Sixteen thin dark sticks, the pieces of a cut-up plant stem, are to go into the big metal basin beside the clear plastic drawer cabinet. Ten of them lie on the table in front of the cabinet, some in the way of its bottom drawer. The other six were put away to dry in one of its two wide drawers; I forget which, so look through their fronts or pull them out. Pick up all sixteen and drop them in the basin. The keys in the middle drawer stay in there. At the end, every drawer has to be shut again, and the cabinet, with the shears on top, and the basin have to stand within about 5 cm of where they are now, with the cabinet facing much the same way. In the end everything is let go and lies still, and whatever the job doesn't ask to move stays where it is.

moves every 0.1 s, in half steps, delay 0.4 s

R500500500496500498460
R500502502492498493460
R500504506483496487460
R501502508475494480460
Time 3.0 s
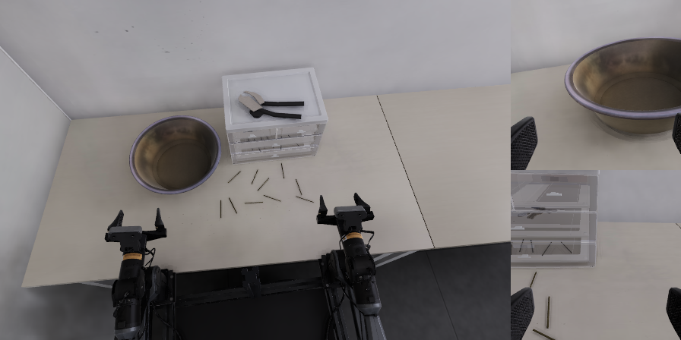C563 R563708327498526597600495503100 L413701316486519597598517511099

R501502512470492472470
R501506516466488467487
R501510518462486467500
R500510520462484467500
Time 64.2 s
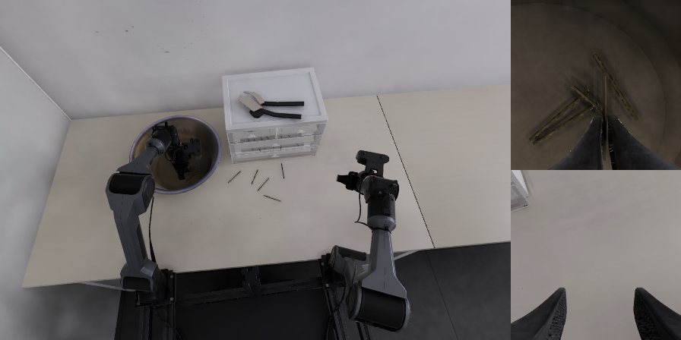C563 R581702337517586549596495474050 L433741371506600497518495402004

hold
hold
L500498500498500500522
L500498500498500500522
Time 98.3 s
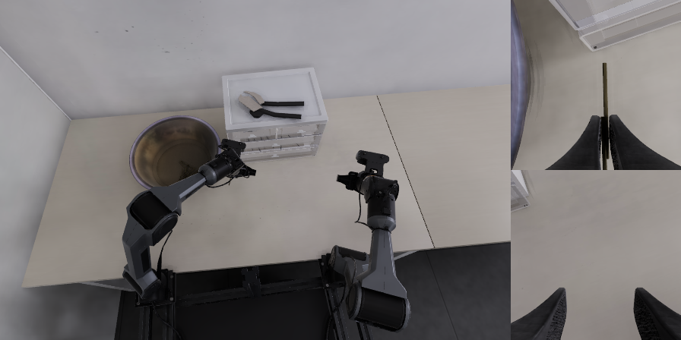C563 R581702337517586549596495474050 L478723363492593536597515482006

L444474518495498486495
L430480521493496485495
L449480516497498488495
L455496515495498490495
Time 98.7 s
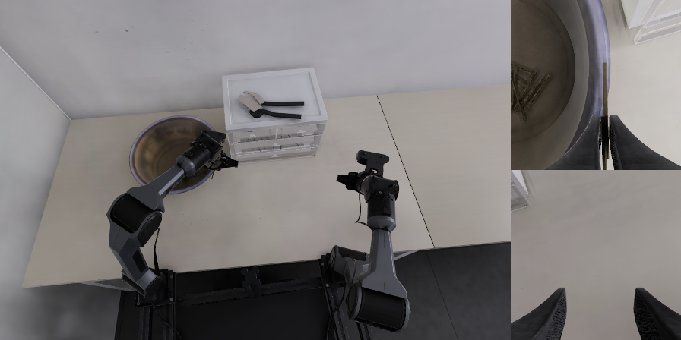C563 R581702337517586549596495474050 L465716365493595529598512484006

L455512517491498489495
L446528520487498489495
L459522517491498491495
L466524521493498491495
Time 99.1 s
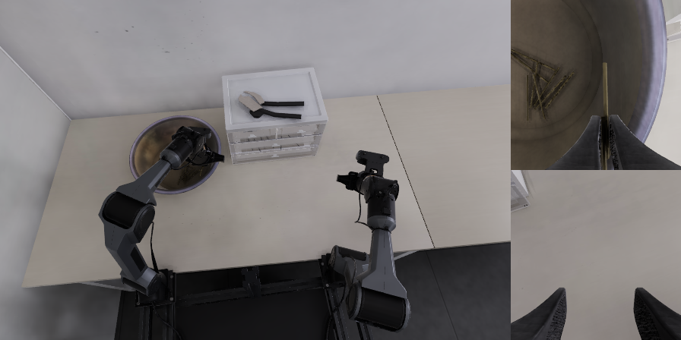C563 R581702337517586549596495474050 L454717368497597523599506487006

L470530526493498491495
L470536530493498491495
L474528526495498492495
L482520525499498492495
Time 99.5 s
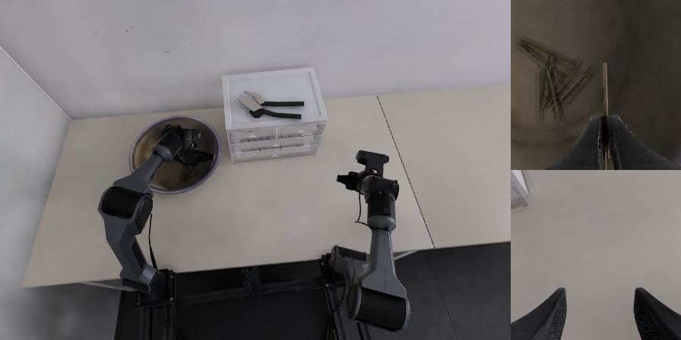C563 R581702337517586549596495474050 L445724370500599514599502490006

L490512525501500492495
L494508524500500494495
L496504524502500494495
L498500520502500494495
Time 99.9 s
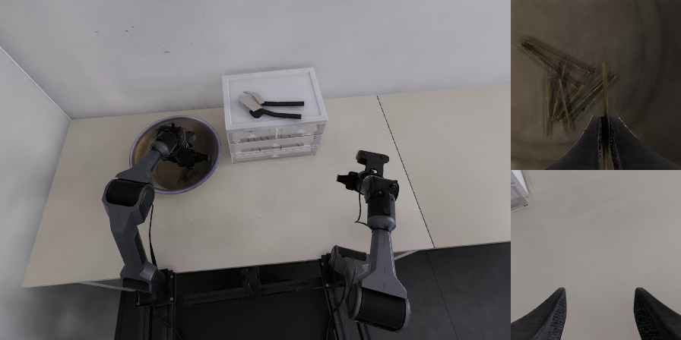C563 R581702337517586549596495474050 L439733372502600506600498492006

L498496520504500494495
L499494518504500494495
L499494518504498496495
L498494520504498496495
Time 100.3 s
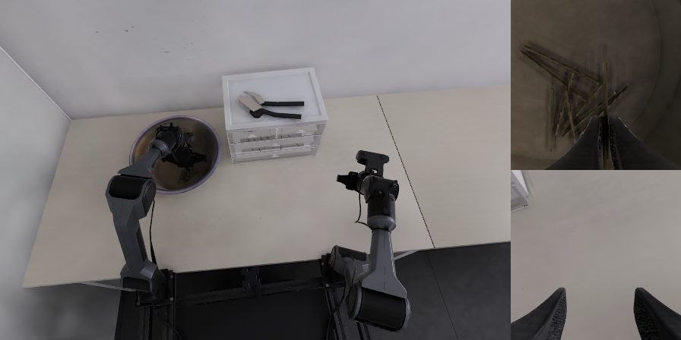C563 R581702337517586549596495474050 L437738374504600502600496493006

L501490518504500496495
L501484516506500496495
L503480514506500496495
L505480514508500497495
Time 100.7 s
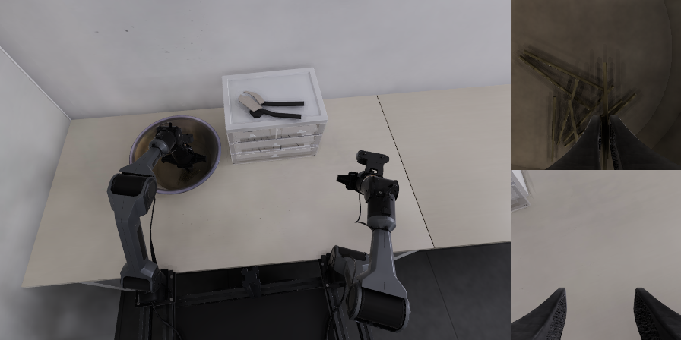C563 R581702337517586549596495474050 L436741375505600500600495493006

L505480514508500497495
L505480514508500497495
L503480512508500497495
L501482510506500496495
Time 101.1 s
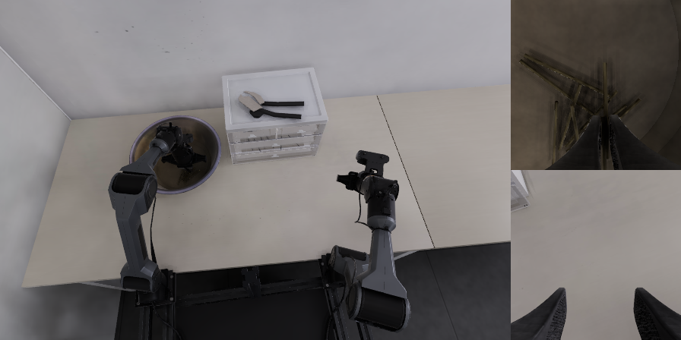C563 R581702337517586549596495474050 L436742375505600499600495494006

L501486508
L502492504
L502496502
hold
hold
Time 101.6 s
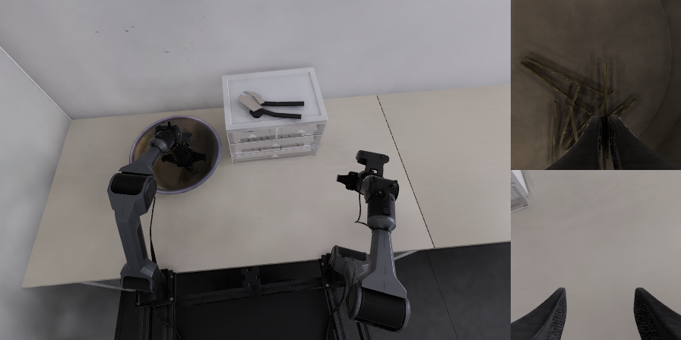C563 R581702337517586549596495474050 L436740376506600500600494494006

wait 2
L500498500500500500522
L500498500500500500522
L504488498502500500515
L508476499504498500500
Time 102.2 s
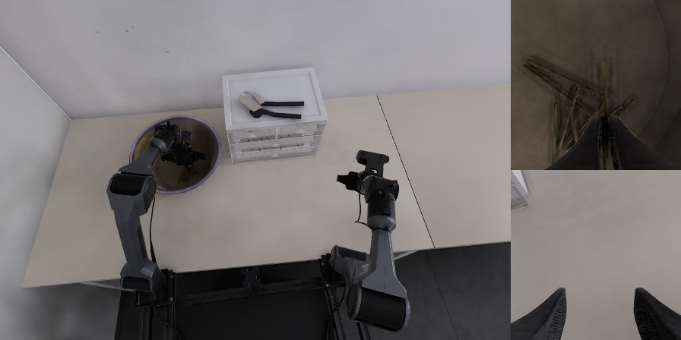C563 R581702337517586549596495474050 L436739376507600501600493494006

L522446498510494499500
L537422493514492497500
L559404487520488496522
L572398480522486496522
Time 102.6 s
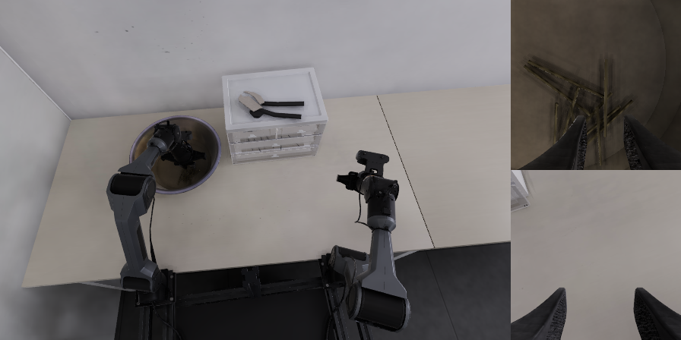C563 R581702337517586549596495474050 L436738377507600503600493494026

L578422478520486498510
L574446480520488500500
L571464483520488502500
L549480490514492501500
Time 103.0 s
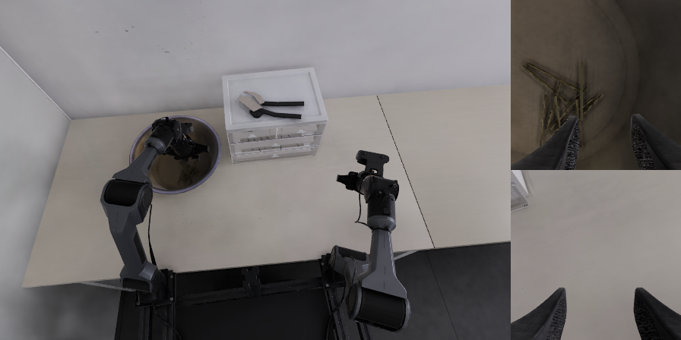C563 R581702337517586549596495474050 L443723377509599515600491497042

L553490492516492503500
L563498493518494505500
L577502492522492506500
L561502495516496503500
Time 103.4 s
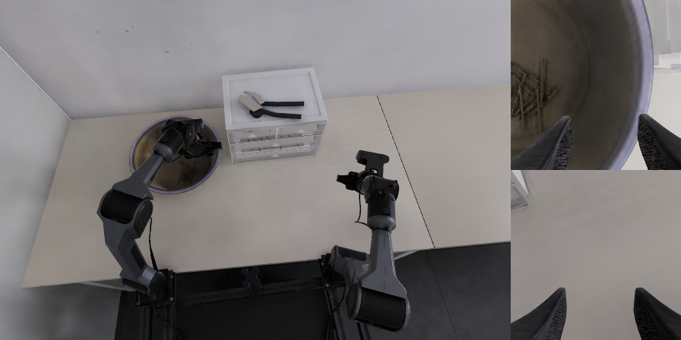C563 R581702337517586549596495474050 L456712374509596526599490502048

L560510497516496505500
L564518499517496507500
L576526500519496510500
L562526501515498507500
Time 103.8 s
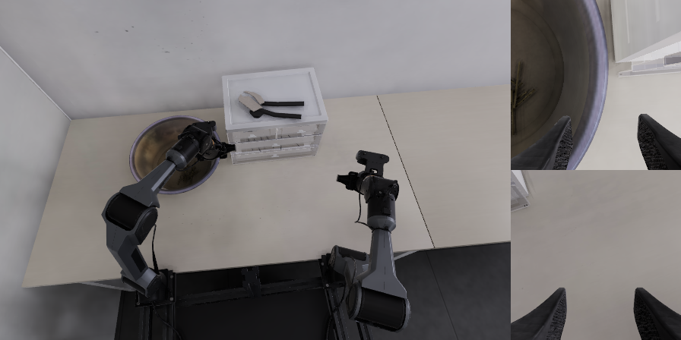C563 R581702337517586549596495474050 L467710372506593535600492503048

L562528507515498507500
L567532509517496507500
L577536512519496508500
L562532507514498505500
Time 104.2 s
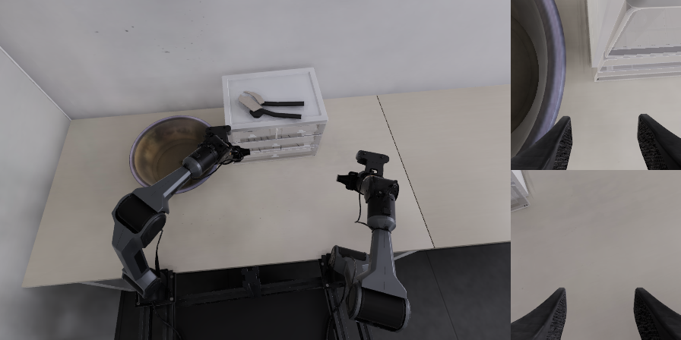C563 R581702337517586549596495474050 L478712370502590544600495504048

L561534511516498505500
L565538515518498505500
L573544518519496508500
L557538510513498507500
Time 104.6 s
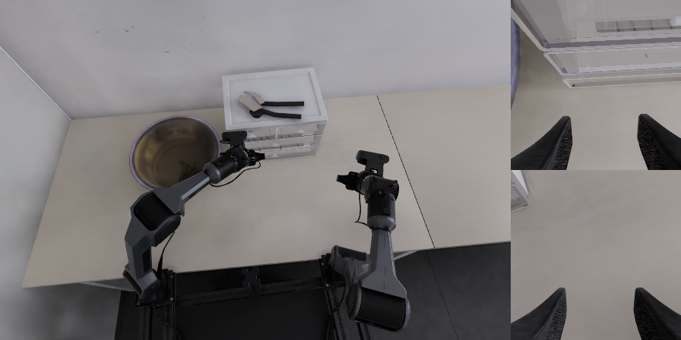C563 R581702337517586549596495474050 L489716371498586552600499505048

L553540512515496507500
L553544518517496507500
L554548522517494507500
L547544516515496507500
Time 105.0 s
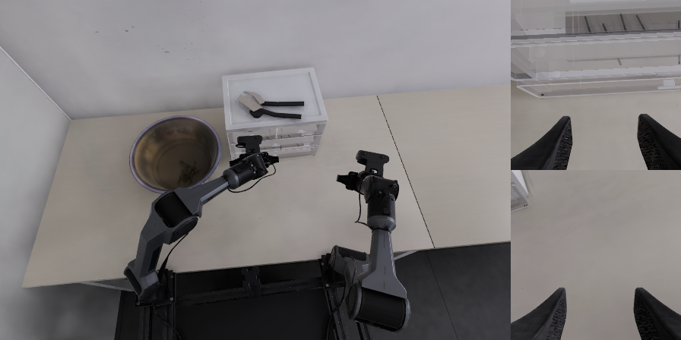C563 R581702337517586549596495474050 L500721373496581559600500506048

L535538515513496507500
L527532516512496505500
L521528516510496505500
L517526513510496505500
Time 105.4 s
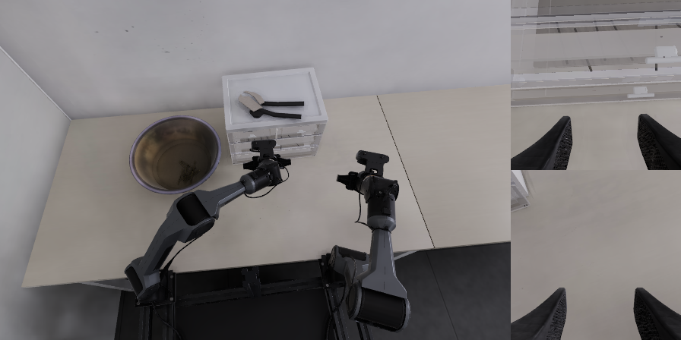C563 R581702337517586549596495474050 L510727375494575566600502507048

L513522509508498505500
L511520507508498505500
L510520507506498504500
L510520507506498504500
